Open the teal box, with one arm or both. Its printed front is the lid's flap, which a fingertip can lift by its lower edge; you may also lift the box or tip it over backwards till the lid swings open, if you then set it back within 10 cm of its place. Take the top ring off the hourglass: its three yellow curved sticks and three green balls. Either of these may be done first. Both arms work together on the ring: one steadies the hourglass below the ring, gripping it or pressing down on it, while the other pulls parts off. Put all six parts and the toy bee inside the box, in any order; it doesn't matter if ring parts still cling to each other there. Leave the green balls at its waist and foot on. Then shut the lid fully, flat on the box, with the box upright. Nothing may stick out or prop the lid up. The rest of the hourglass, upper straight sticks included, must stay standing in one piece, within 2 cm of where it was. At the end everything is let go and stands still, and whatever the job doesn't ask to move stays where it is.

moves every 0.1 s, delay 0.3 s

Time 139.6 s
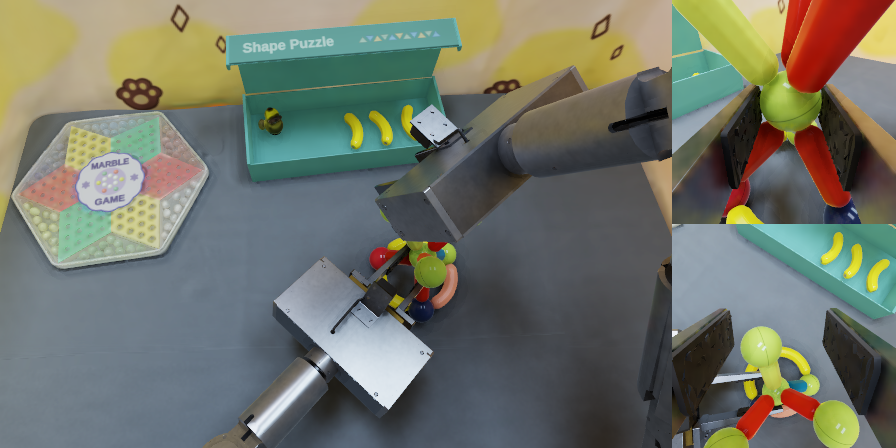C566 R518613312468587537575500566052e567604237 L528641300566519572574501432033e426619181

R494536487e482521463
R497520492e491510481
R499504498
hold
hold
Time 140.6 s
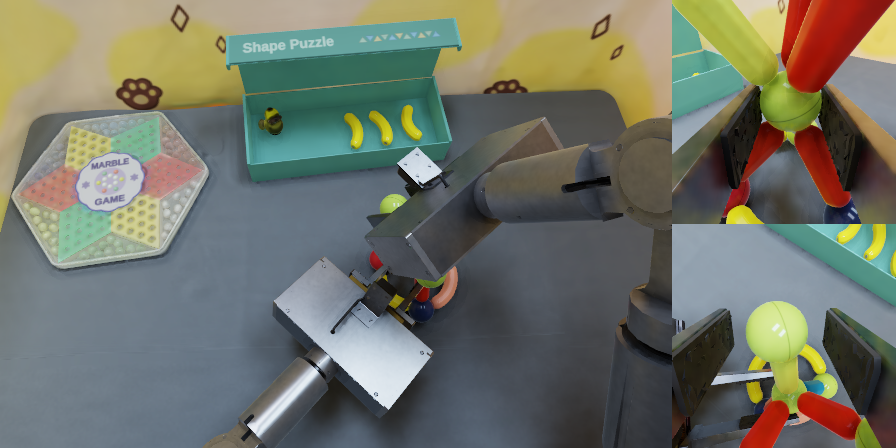C566 R517624309468587537575500566033e563608228 L528641300566519572574501432033e426619181

R500500500500500500468
R500500500500500500468
R499496501
R498493502
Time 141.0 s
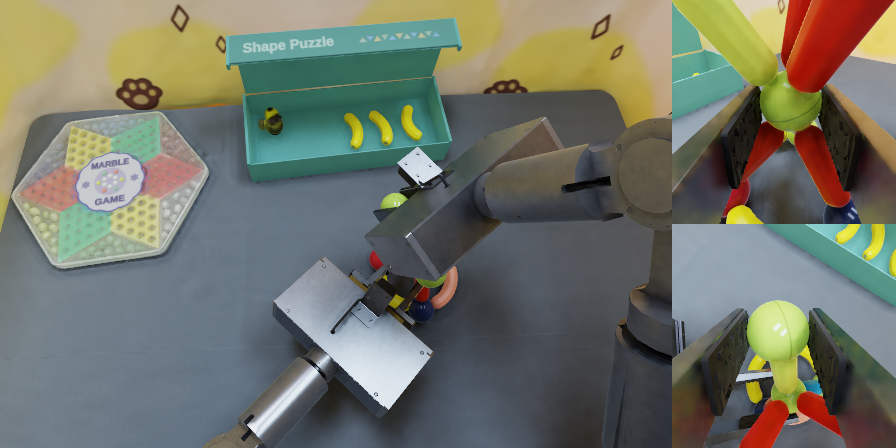C566 R517624309468587537575500566033e563608229 L528641300566519572574501432033e426619181

R497477504
R498463504e502480528
R499475503e505487520
R500493502
hold
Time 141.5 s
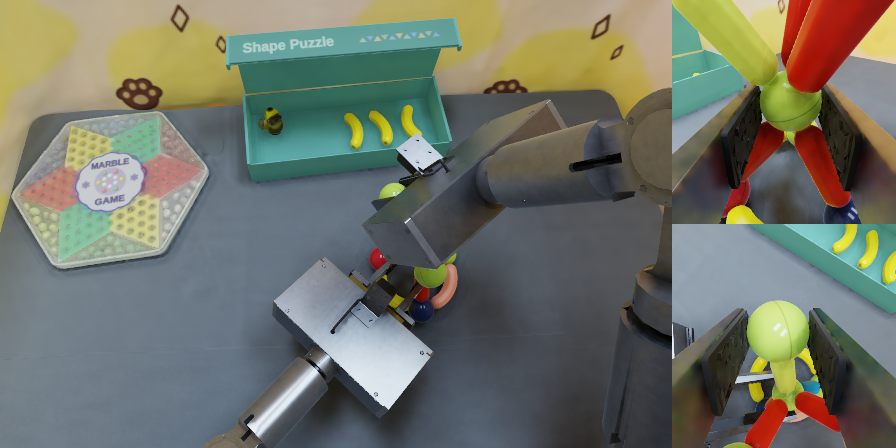C566 R515614310467587537575500566033e562605233 L528641300566519572574501432033e426619181

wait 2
R498502505500502501490e498500499
R493508519499507502490e492498499
R487517534499512503490e486496499
R483525544500516504490e482495497
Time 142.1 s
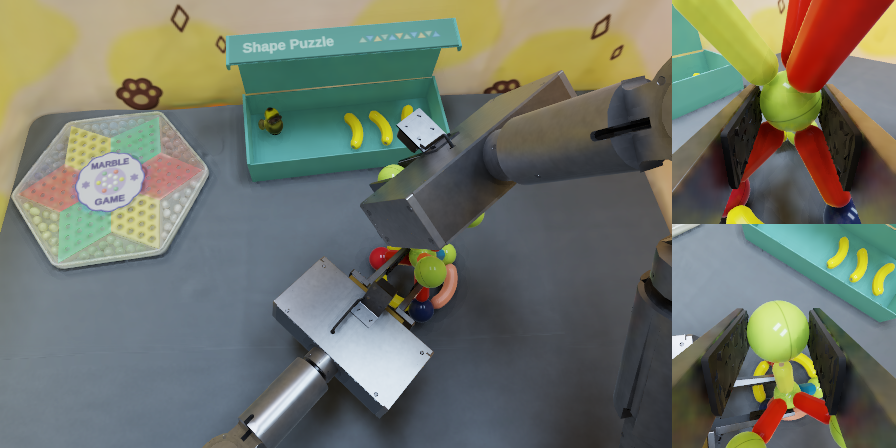C566 R515612312468587538576500565033e561602236 L528641300566519572574501432033e426619181

R481531545500517503490e479493497
R481535541501515501490e478492497
R481533533502512501490e479493496
R484526523502509501490e484494497
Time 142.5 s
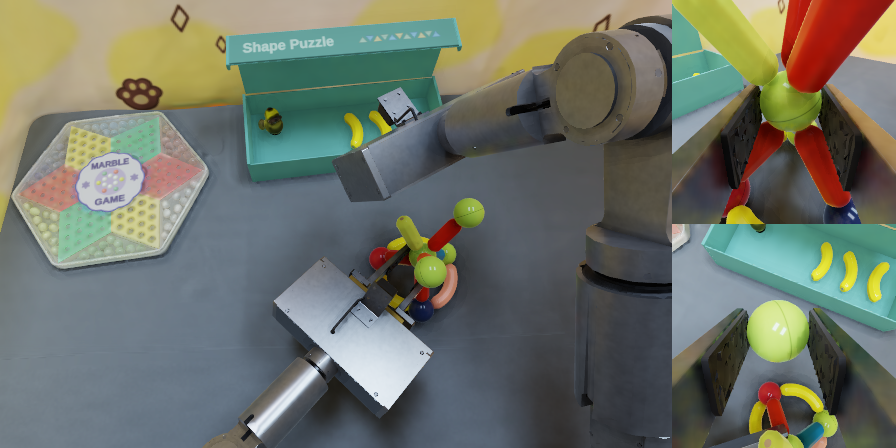C566 R510622326472586543587504549033e557601236 L528641300566519572574501432033e426619181

R489517512500505500490e490495499
R495506504e496497500
hold
hold
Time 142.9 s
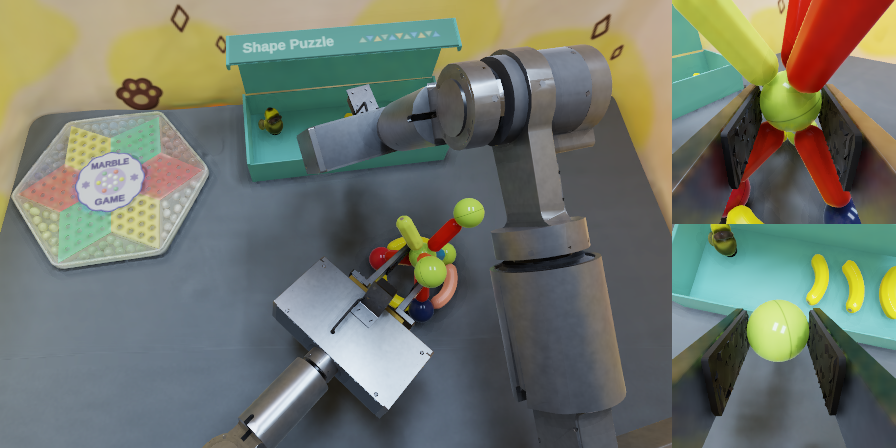C566 R503636339479585548594504534033e549598234 L528641300566519572574501432033e426619181

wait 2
R499502503e500500500
R497506511502502500490e499498502
R495511520504504500490e499496504
R493516527505504499490e499494507
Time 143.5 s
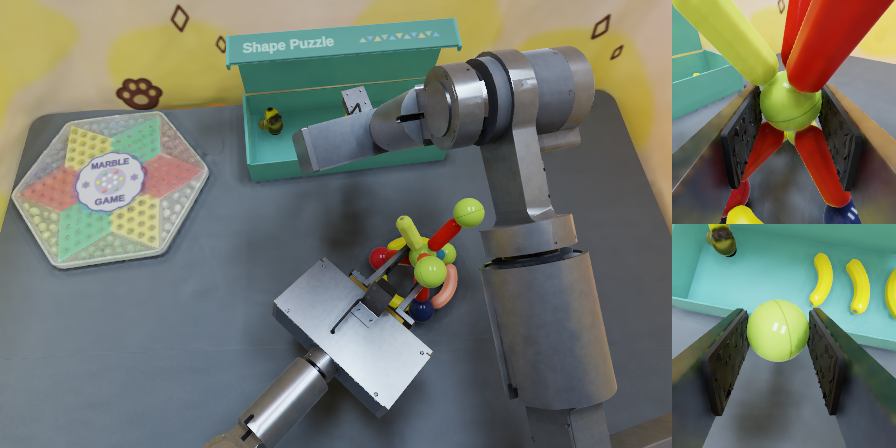C566 R503636340479585549594504533033e548597235 L528641300566519572574501432033e426619181

R492519531506505499490e498491509
R490522532507505500490e497490509
R489524530508503500490e497490509
R489523526508502500490e498490509
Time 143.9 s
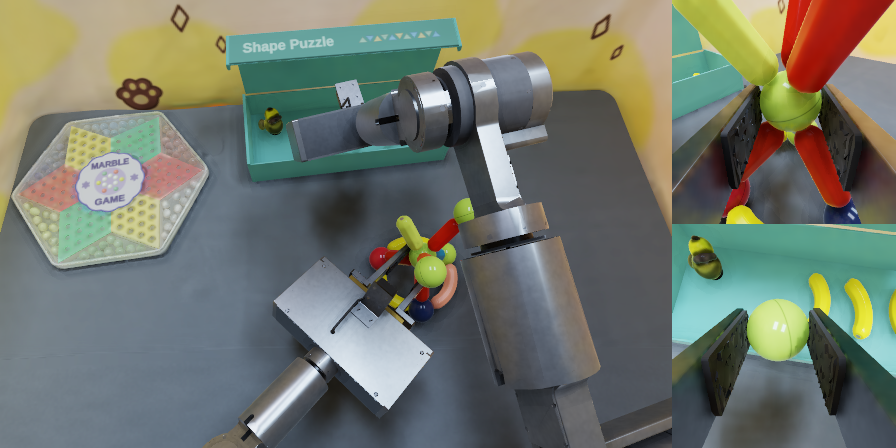C566 R500642351483581556596502526033e548595237 L528641300566519572574501432033e426619181

R489521522508502501490e498489509
R490518518507501501490e497490509
R492516513505500501490e498491507
R493511509504500501490e498493505
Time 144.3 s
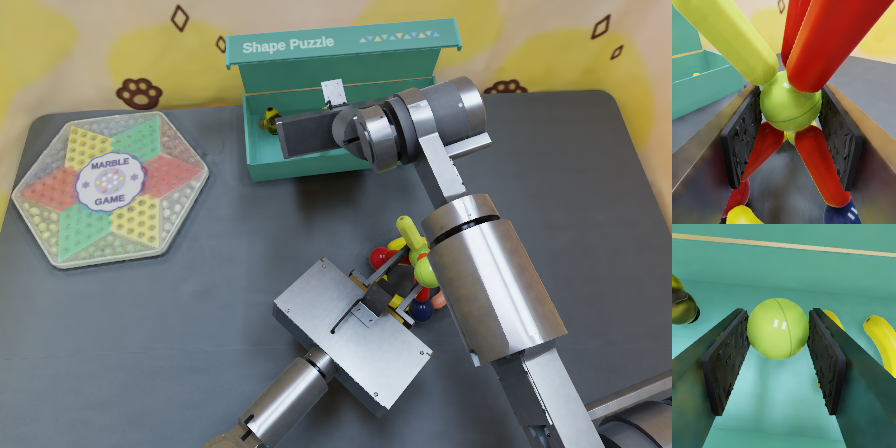C566 R496652363485573566598500522033e547590241 L528641300566519572574501432033e426619181

R496506504e499497502
R498502501e500500500
hold
hold
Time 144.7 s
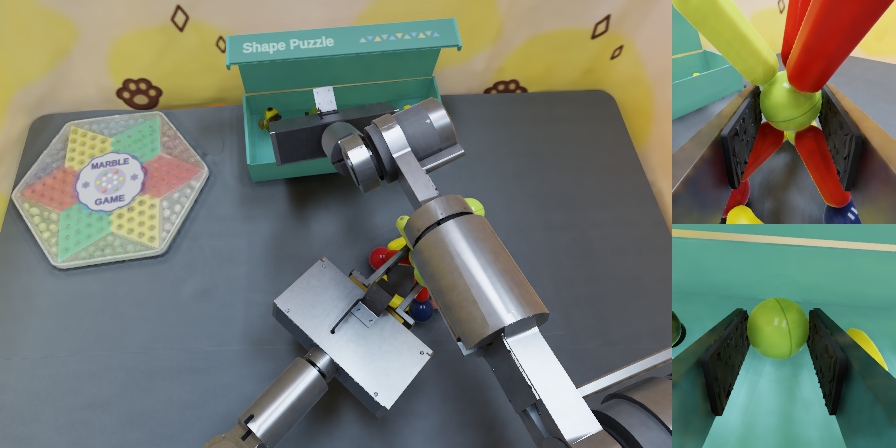C566 R493657366485570570598500522033e546587244 L528641300566519572574501432033e426619181

hold
hold
R500500501501499500520
R500500500501499500520
R500499500500500500513
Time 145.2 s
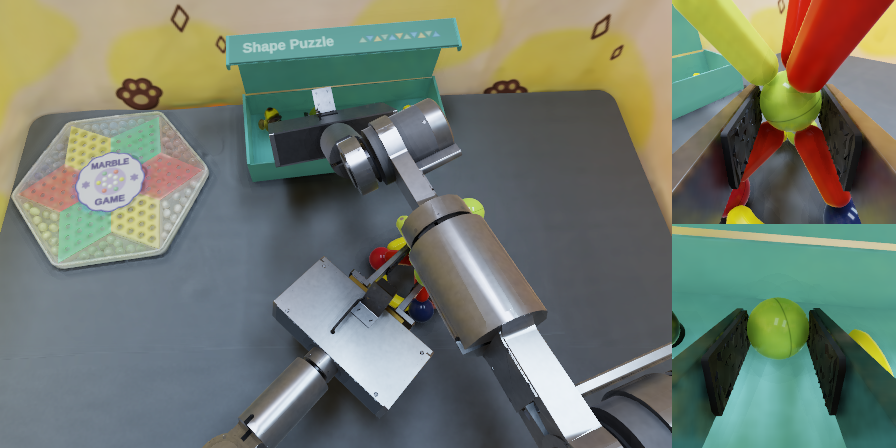C566 R493658367485569570598499522033e546587244 L528641300566519572574501432033e426619181

hold
hold
hold
R502492497
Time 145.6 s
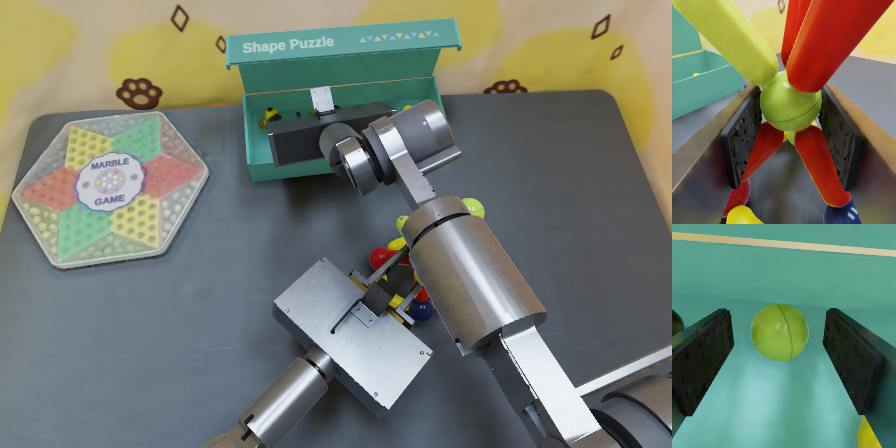C566 R492657367484569571597499522052e546588243 L528641300566519572574501432033e426619181

R504484494
R505476489499493499500
R506468486498485498500
R510469483496484498500
R511467483496484497500e527509506
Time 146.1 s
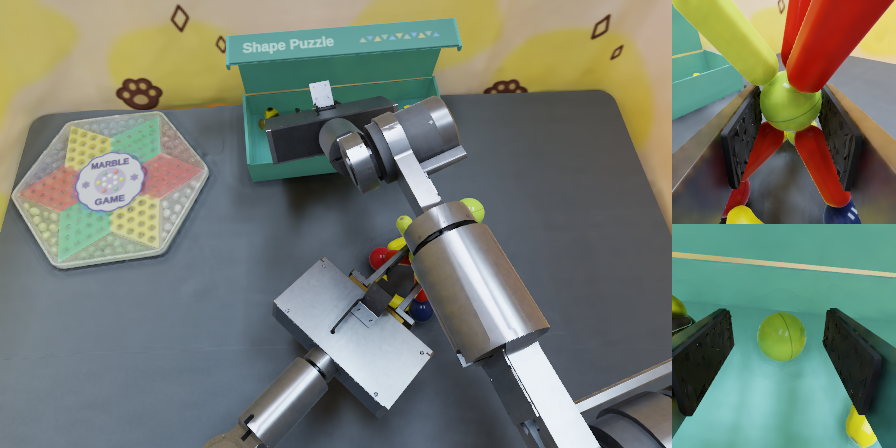C566 R492650364481569570596497528052e548591241 L528641300566519572574501432033e426619181

R515470481497483497500e532508509
R520474479498483497500
R522477477498484498500
R524481476497483497500
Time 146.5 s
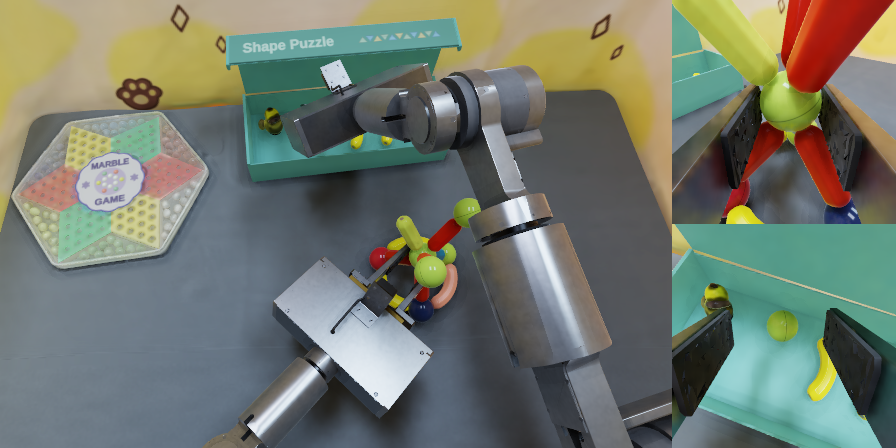C566 R497636356467573560585496552052e557597240 L528641300566519572574501432033e426619181

R524480476497483497500
R525480475497483496500
R525478477498484497500
R524479476497484497500
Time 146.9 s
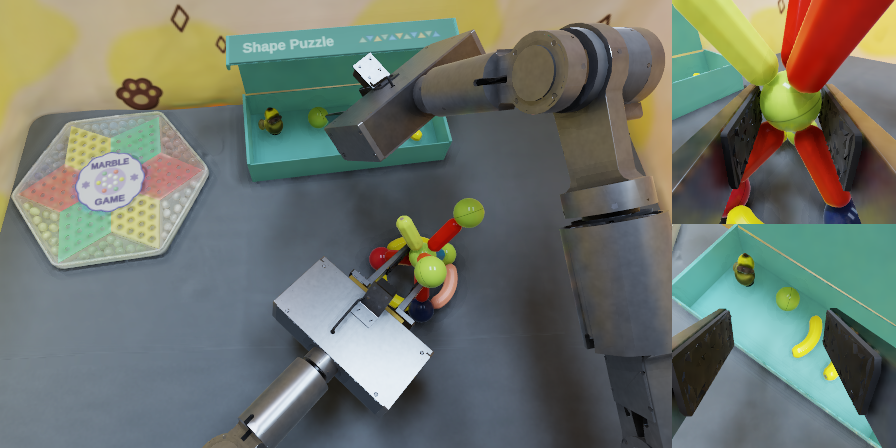C566 R507627346457577547569495573052e568598244 L528641300566519572574501432033e426619181

R524480475497483497500
R524478477498483497500
R526478476498483497500
R525478476497483497500
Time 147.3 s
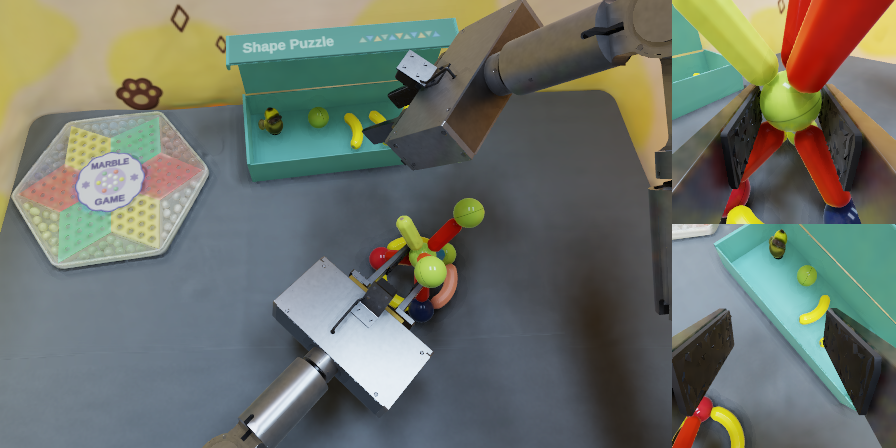C566 R517618335450581531547495588052e578595249 L528641300566519572574501432033e426619181

R524479476497483496500
R525478476498483496500
R525478476498483497500
R525478476497483497500
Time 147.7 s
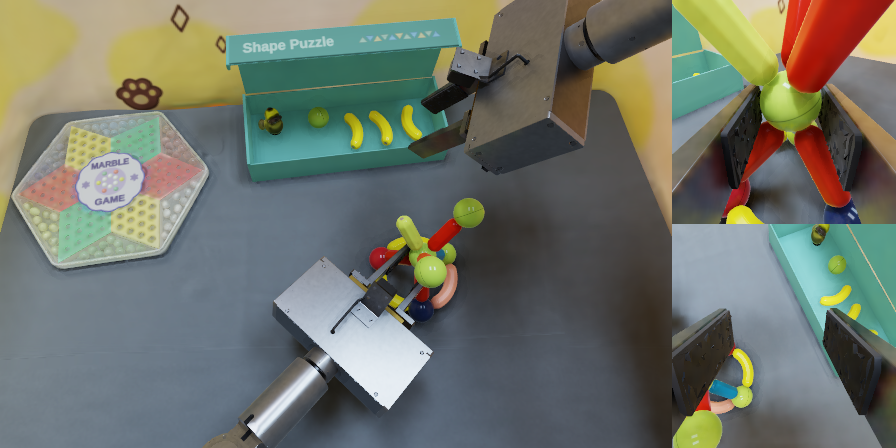C566 R527608324448584514522497597052e586588255 L528641300566519572574501432033e426619181

R514487487498491498500
R503496498
hold
hold
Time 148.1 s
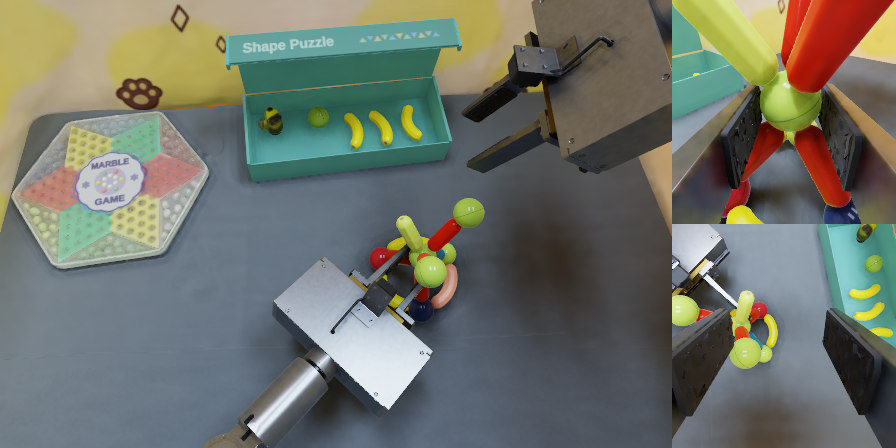C566 R536599316450587501501500600052e591583259 L528641300566519572574501432033e426619181

hold
R500507494501499500500e495510493
R500520482501498501500e486525482
R500524479e484527479
R500513489e492513489
R500503497
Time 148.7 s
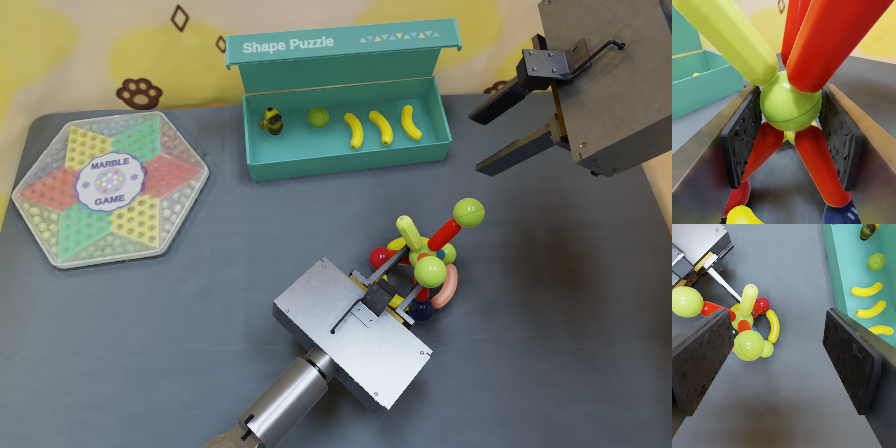C566 R537603313450586501500499600052e590584258 L528641300566519572574501432033e426619181

hold
hold
hold
R507506497e501505496
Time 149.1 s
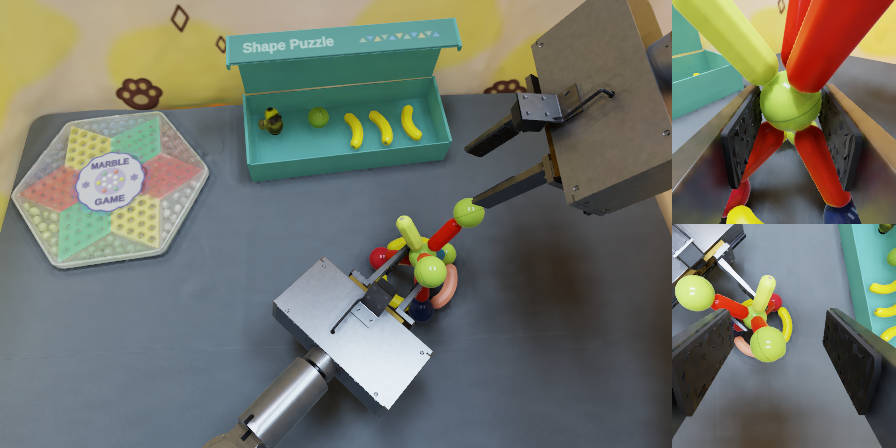C566 R537607309450586500500500600052e587591253 L528641300566519572574501432033e426619181

R520518491499502499500e502515487
R522521489498503499500e502517485
R510511494e501509492
R502503498
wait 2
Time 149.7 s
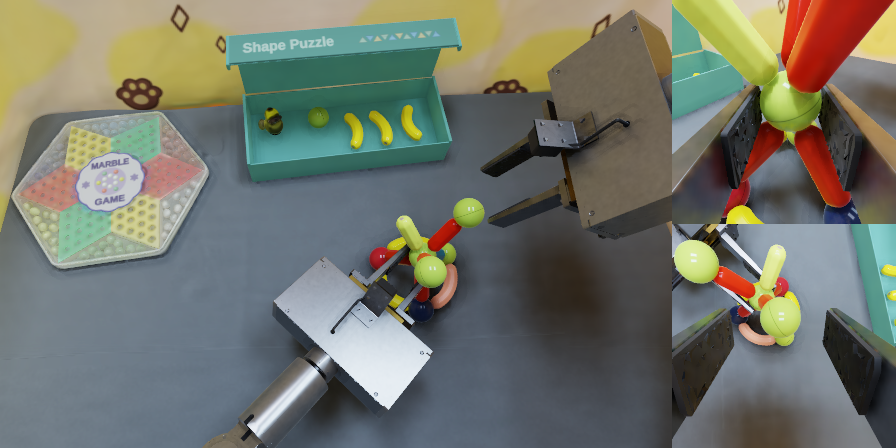C566 R543613306450587500501501600052e587595249 L528641300566519572574501432033e426619181

hold
R494510501e499504496
R483530503e496512488
R481535501e496514486
R491518499e498507493
R498504499
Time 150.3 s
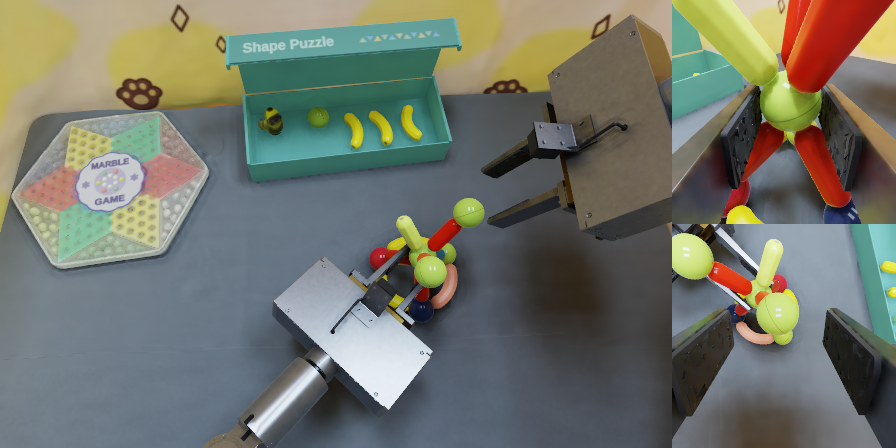C566 R541616307450587501502500600052e587596248 L528641300566519572574501432033e426619181

hold
hold
hold
R500500500500500500460
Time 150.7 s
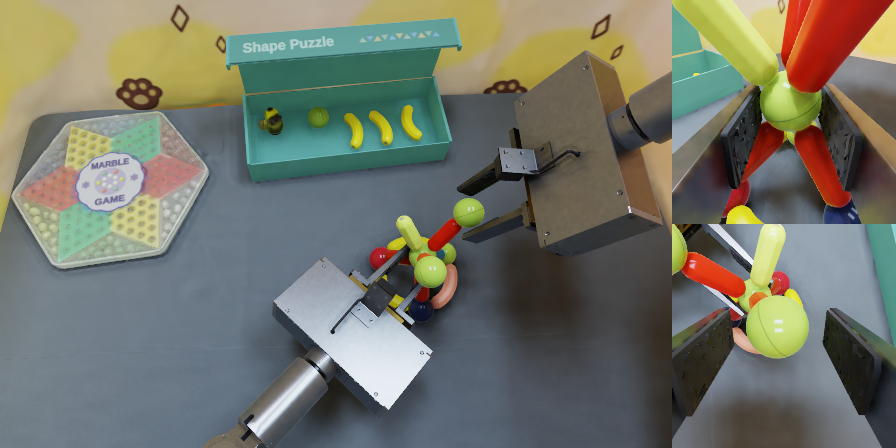C566 R538624307451587500502502600052e587599245 L528641300566519572574501432033e426619181

R500500500500500500460
R500500500500500500468
R500500500500500500468
R500500500500500500468
R501496501
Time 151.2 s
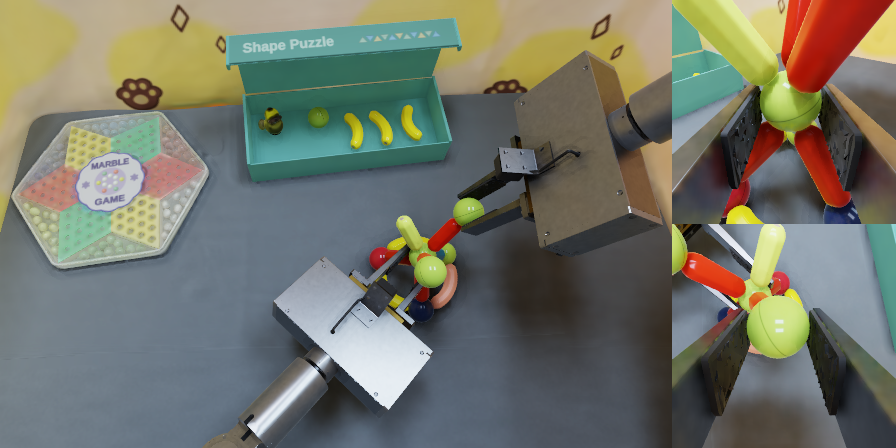C566 R538624307451587500502502600033e587599245 L528641300566519572574501432033e426619181

R503492502
R501484503
R498477503
R490473512501508500490
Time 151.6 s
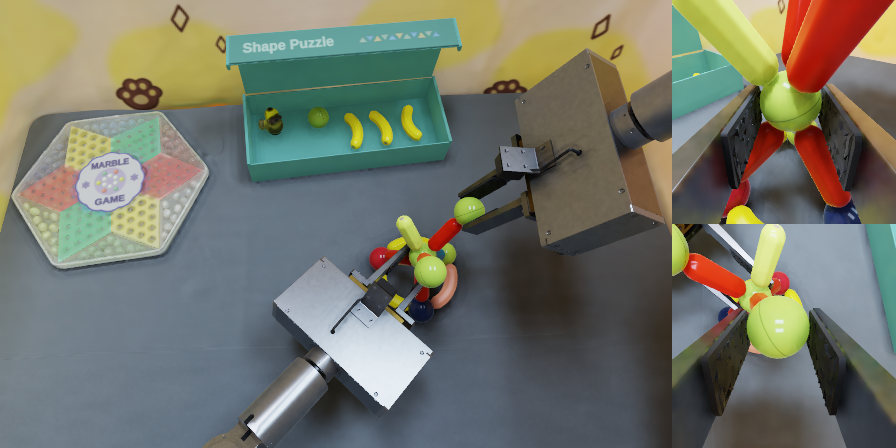C566 R538622307451587500502501600033e586598246 L528641301566519572574501432033e426619181

R483471520501516500490
R476471526501517500490
R472471532501517501490
R470471533501517501490
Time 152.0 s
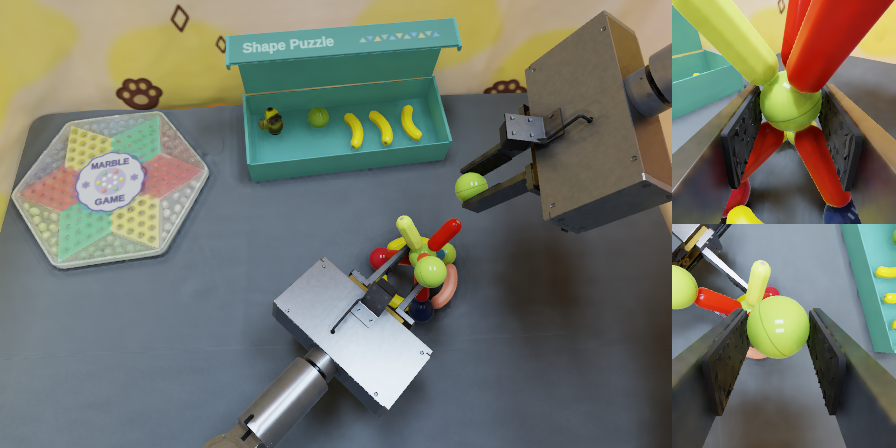C566 R535611312451587506514501599033e582593251 L528641301566519572574501432033e426619181

R470471534501518500490
R483483519501510500490
R495495504
hold
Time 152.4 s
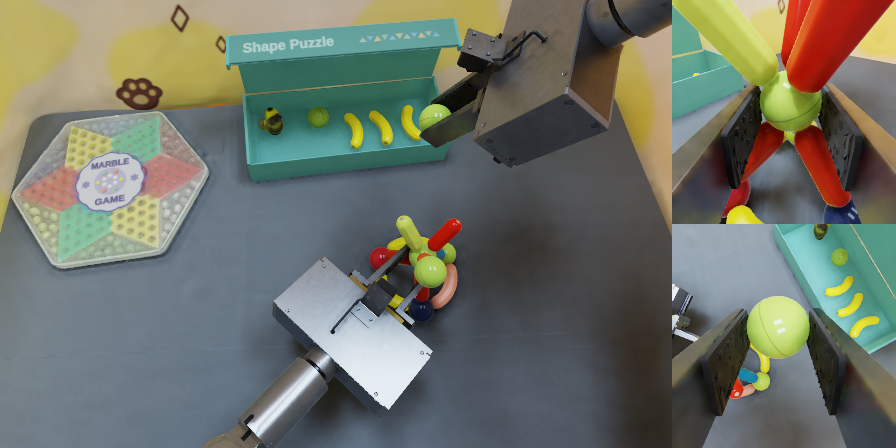C566 R524601324453586519537500593033e574586255 L528641301566519572574501432033e426619181

hold
hold
hold
R496506504499502499490e498500500
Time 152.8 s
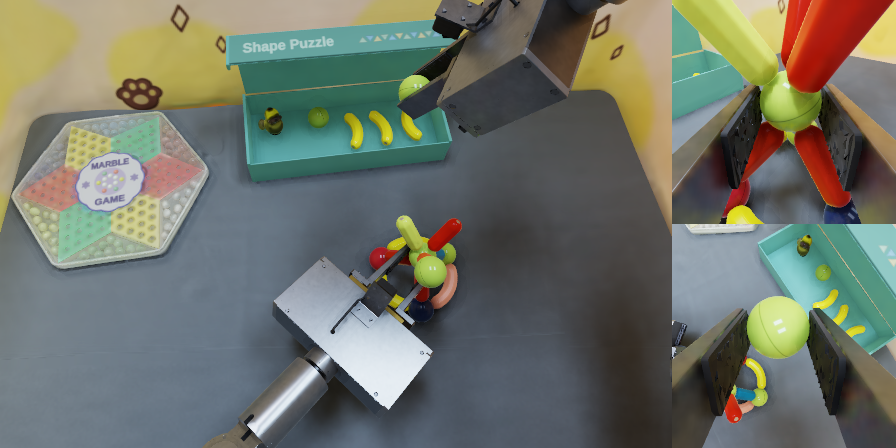C566 R520597328454586522542499591033e569583256 L528641301566519572574501432033e426619181

R487521514499506497490e491501497
R477539523499511494490e484503494
R471550527500513492490e479503492
R473552525502512491490e479504491
R479545519504510492490e482504492
R488528511503506495490e489503494
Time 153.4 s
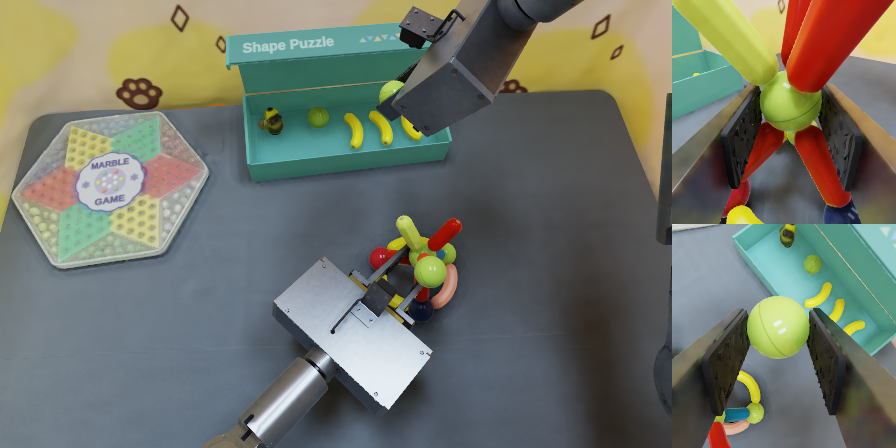C566 R513612337465590527555496583033e565584255 L528641301566519572574501432033e426619181

R495511503e495500498
R499502500
hold
hold
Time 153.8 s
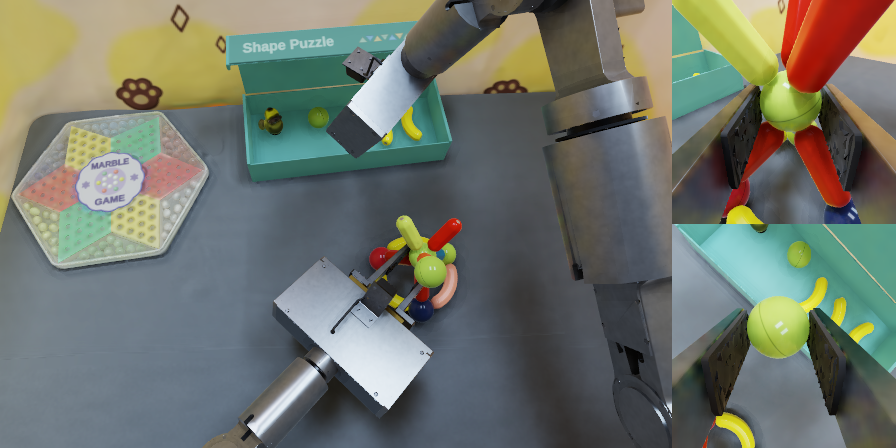C566 R507626342475591532562489577033e559585252 L528641301566519572574501432033e426619181

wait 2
R498503503500502500490e498500500
R496512512500506502490e496499499
R492524521501511504490e493499497
R489534525501514506490e490499496
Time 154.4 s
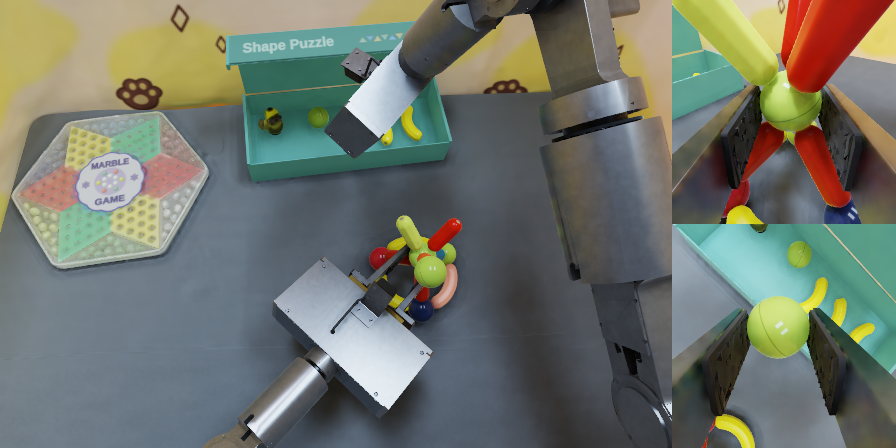C566 R508626343476591533564489576033e558584252 L528641301566519572574501432033e426619181

R487540524501515507490e488498496
R485543521502516506490e488498495
R483544514502514506490e488498496
R483539508502511506490e489498496
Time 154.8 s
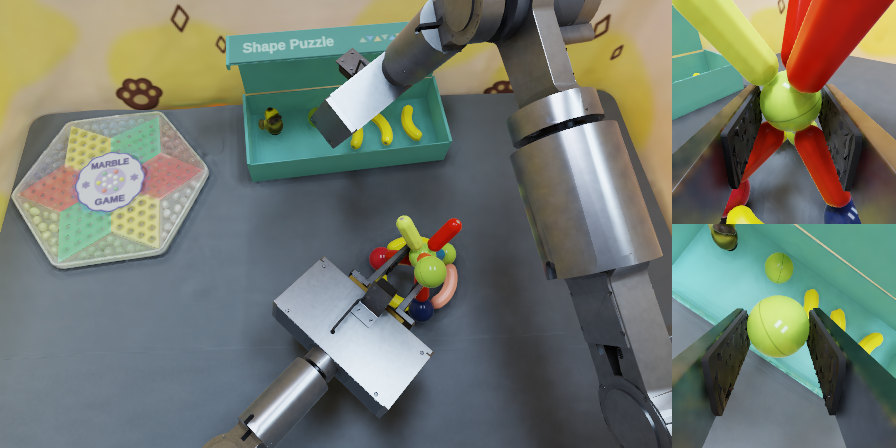C566 R504639353476588540578494562033e555583252 L528641301566519572574501432033e426619181

R485530503501508504490e491498497
R489518500501504502490e494498499
R496506499e498500499
hold
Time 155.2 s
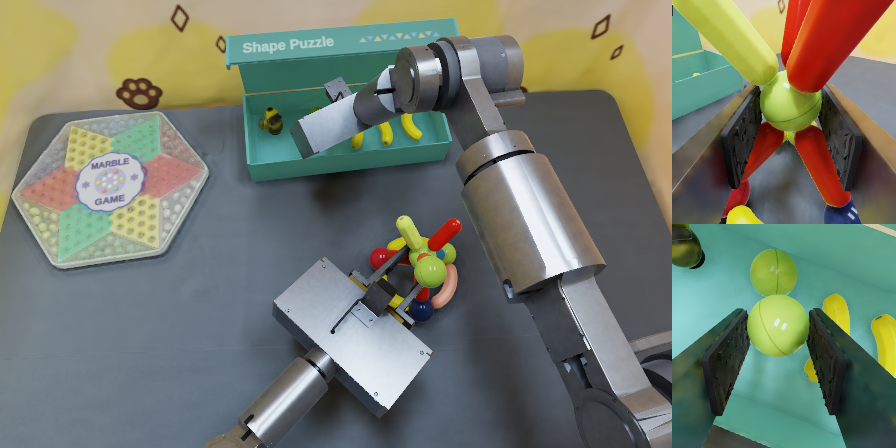C566 R497657357477586546589499546033e551583250 L528641301566519572574501432033e426619181

hold
hold
hold
R500500500500500500520
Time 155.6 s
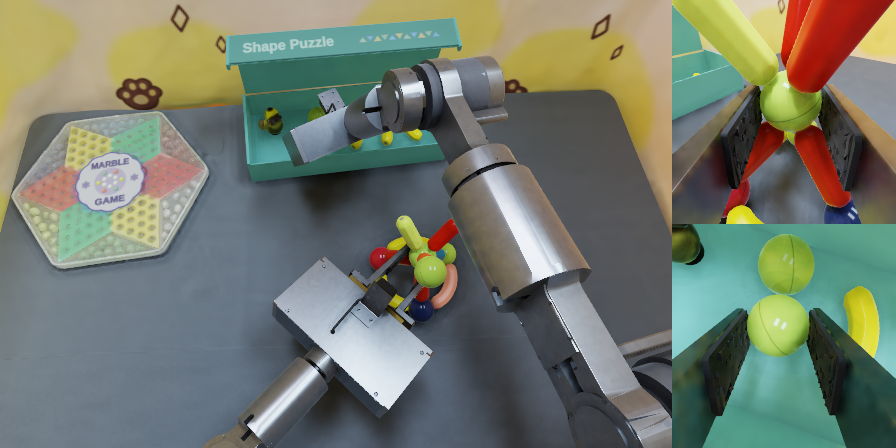C566 R496658357477585547589499545033e550583250 L528641301566519572574501432033e426619181

R500500501500500500520
R500500500500500500514
hold
hold
hold
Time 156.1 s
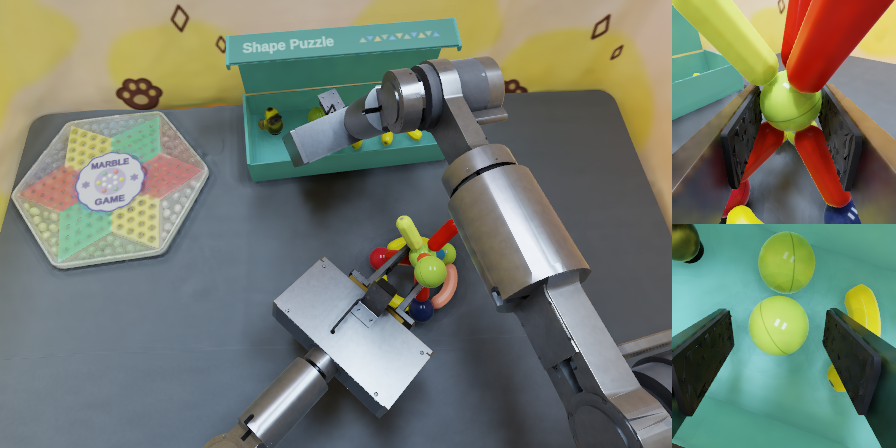C566 R496658357477585547589499545052e550583250 L528641301566519572574501432033e426619181

R502490497
R503481493
R507471486500497500500
R511466477499494500500
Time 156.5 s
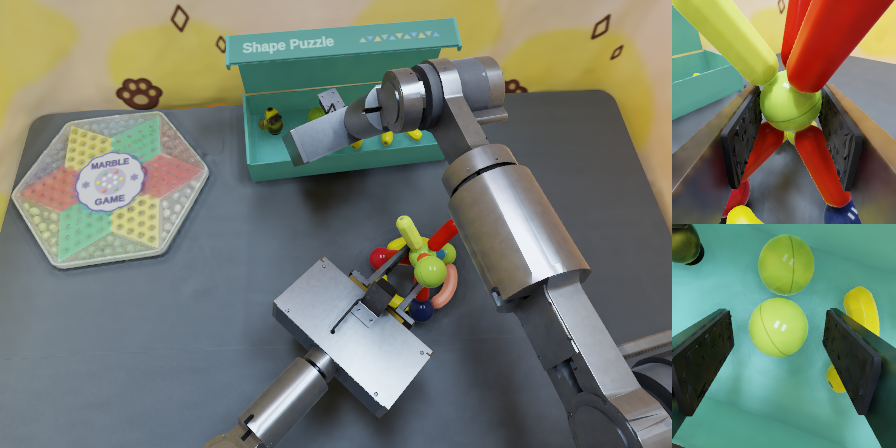C566 R496656357477585547589499545052e550584248 L528641301566519572574501432033e426619181

R514469470499493500500
R517473467499493500500e518524486
R518477465499493500500e523523489
R519478464499492499500
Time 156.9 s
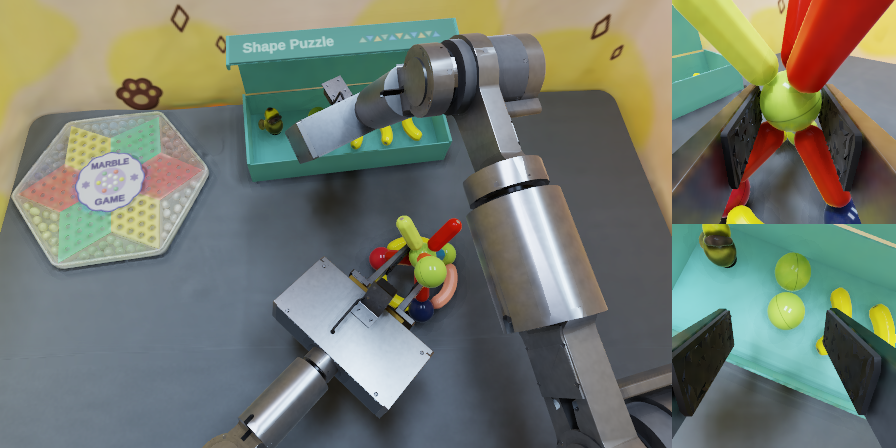C566 R499642348473585545585499552052e551592243 L528641301566519572574501432033e426619181

R518477463499492500500
R518475465500493500500
R518475465500493500500e521511497
R518476464500493500500e523508500
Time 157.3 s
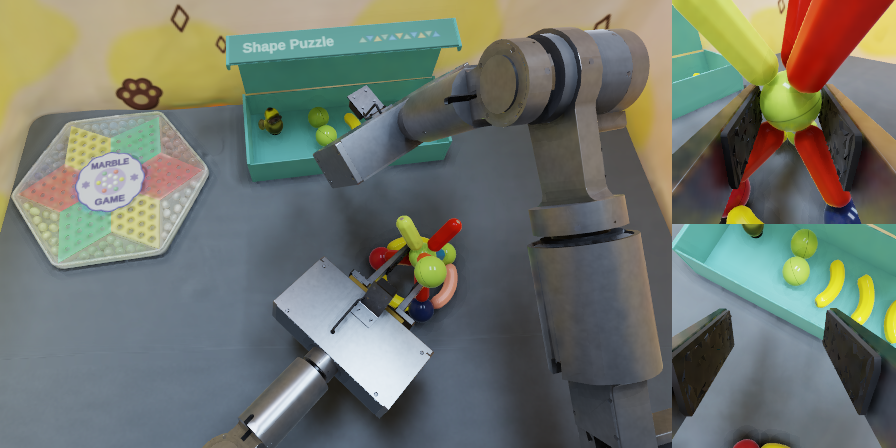C566 R507631333468586540579500562052e559600238 L528641301566519572574501432033e426619181

R519476465500493499500
R519477465499493499500
R518475465499492500500
R518475465500492500500
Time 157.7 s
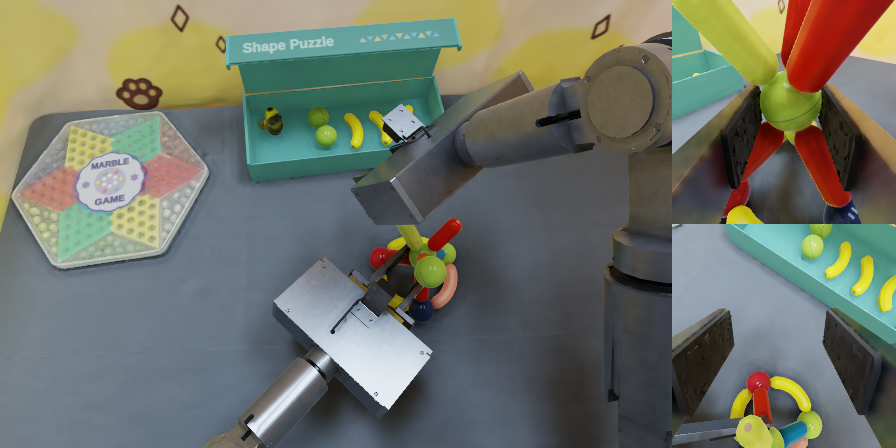C566 R514620317465586536572500570052e566604236 L528641301566519572574501432033e426619181

R518475465500493499500
R518475465499493499500
R511486480500496500500e510498506
R503497496e507500502
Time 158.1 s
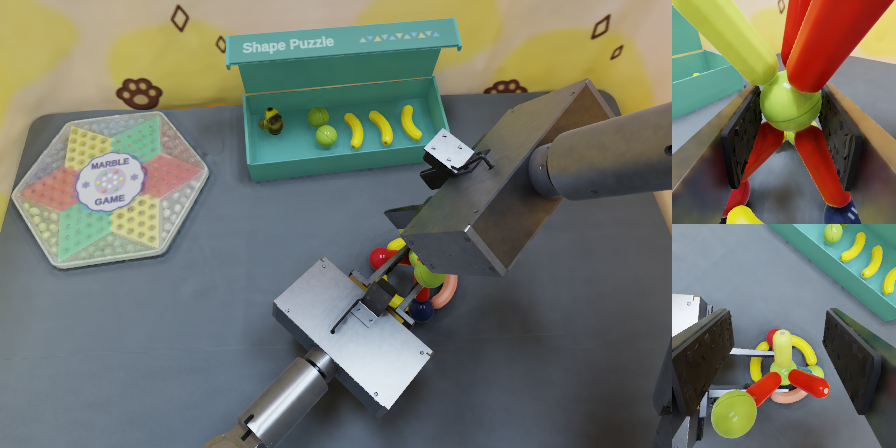C566 R522610301461587531563500577052e570604237 L528641301566519572574501432033e426619181

hold
hold
hold
R499518494e500512484
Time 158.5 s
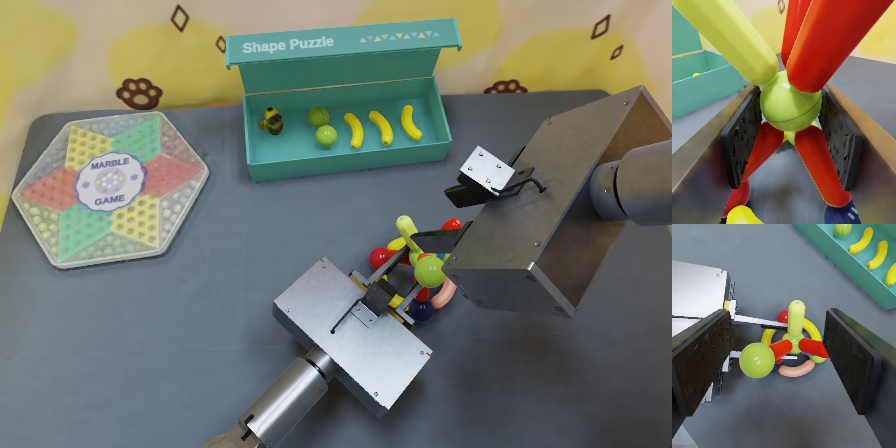C566 R525606296460587530560500580052e573604237 L528641301566519572574501432033e426619181

R500549480e500533453
R501553475e500534446
R501527486e500516473
R500507496
hold
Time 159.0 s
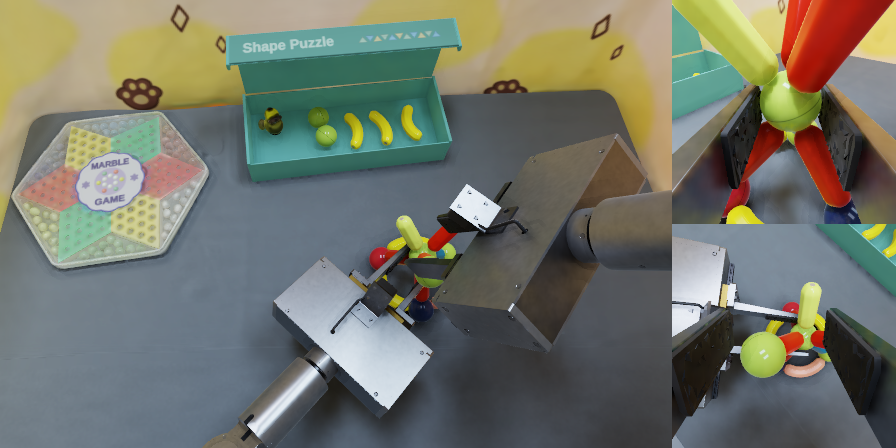C566 R524621290460587529560501580052e572611228 L528641301566519572574501432033e426619181

hold
hold
R500500500500500500460
R500500500500500500460
R500500500500499500467
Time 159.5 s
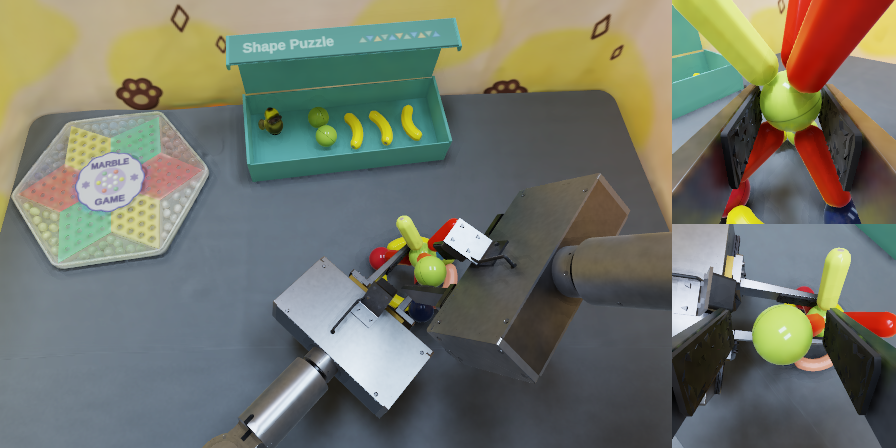C566 R524623289460587529560501580052e572614222 L528641301566519572574501432033e426619181

R500500500500499500468
R500500500500500500468
R500500500500500500468
R500496499
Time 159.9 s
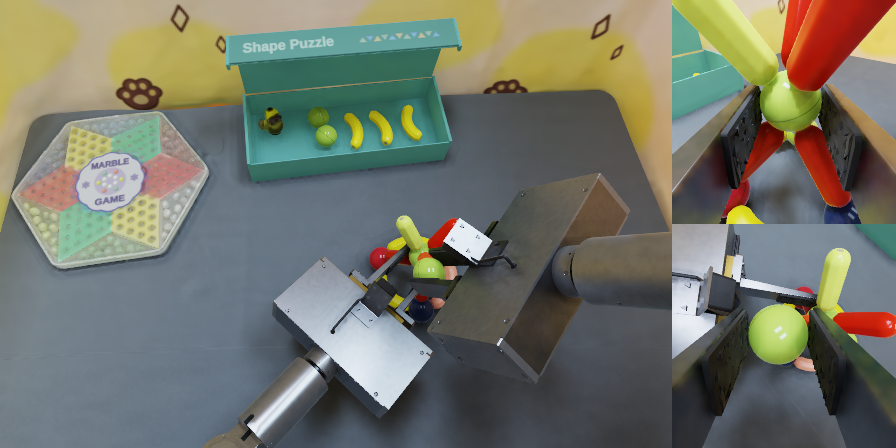C566 R524623289460587529560500580033e572614222 L528641301566519572574501432033e426619181

R500492497
R498477500
R497463503
R491462514503508501490
R486467522504515502490
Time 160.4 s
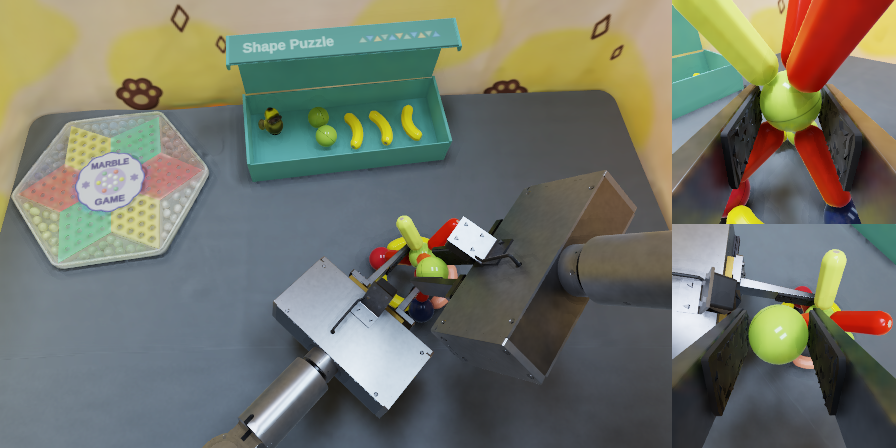C566 R525618288461587529560501580033e571612225 L528641300566519572574501432033e426619181

R490482513503509502490
R496494504e502498504
Re506500503
hold
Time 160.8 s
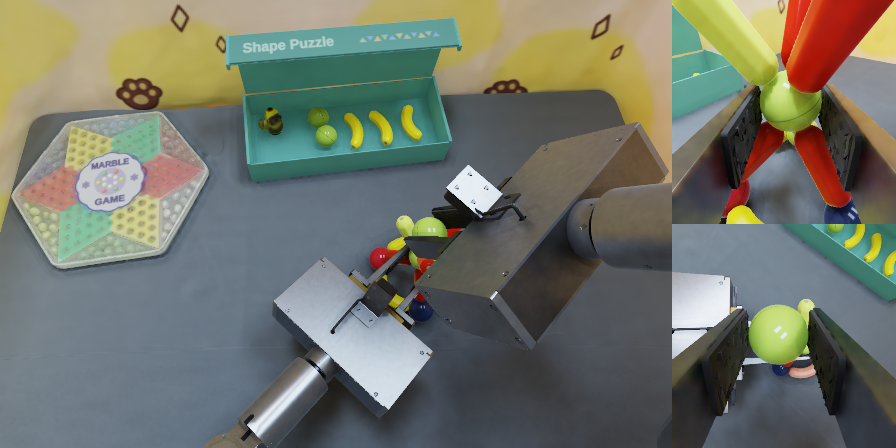C566 R520604295462585538570499571033e566606232 L528641300566519572574501432033e426619181

hold
hold
R499501502e500499501
R494502509499502501490e498498502
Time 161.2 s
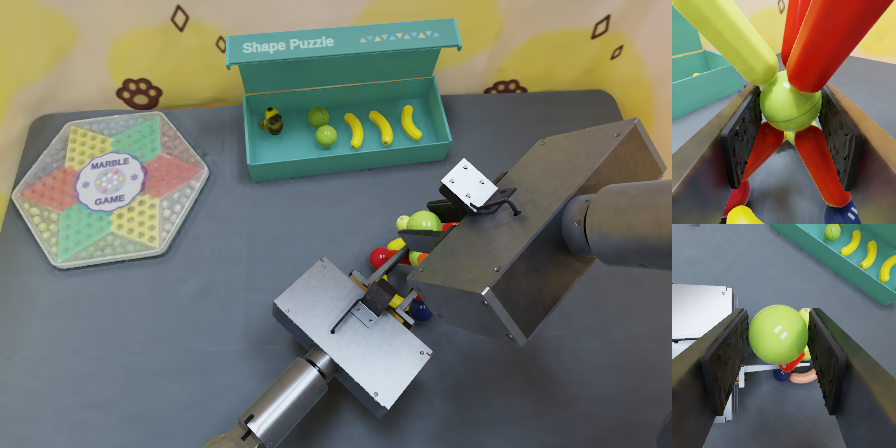C566 R521605295463585538570499571033e566606233 L528641300566519572574501432033e426619181

R488504518499505502490e495496504
R482506527499507503490e493495505
R477509534498508503490e491493506
R474513539498509503490e490491507
R472517542499510503490e489491507
